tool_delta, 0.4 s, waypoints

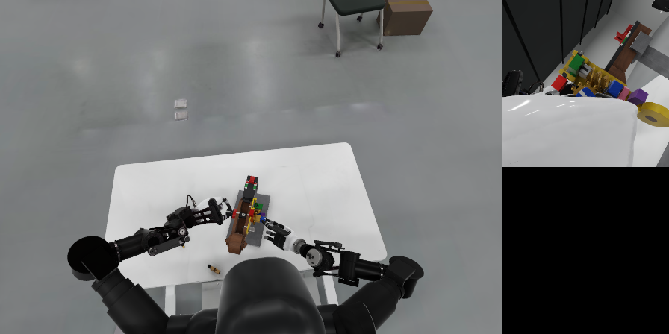R 25 1016 355, -74 -29 60, 11 83 55, 22, tips -57 133 184, -65 174 195, -55 135 143, -77 133 138, -98 136 136. L -102 1014 381, 63 76 -17, 21 4 98, 20, tips 24 138 190, 30 176 202, 30 137 150, 52 135 148, 72 138 148. Camera 1229, -2 87 50, 100 2 0

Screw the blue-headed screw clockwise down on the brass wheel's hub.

R500498501486498522478t500500500 L500500500500500500480t500500500i500500500
